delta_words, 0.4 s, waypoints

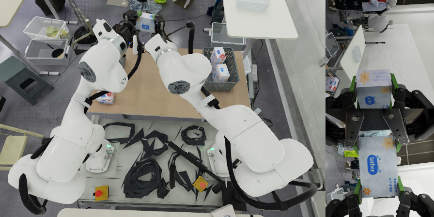R -33 504 616, -26 11 96, 9 -99 13, 55. L -99 500 630, 41 17 90, 10 -99 14, 55. Camera 1069, 0 91 42, 100 0 0

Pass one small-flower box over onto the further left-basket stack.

R right 8 near 8 tipaway 0 open 26 L left 10 up 1 away 2 tipaway 0 close 40
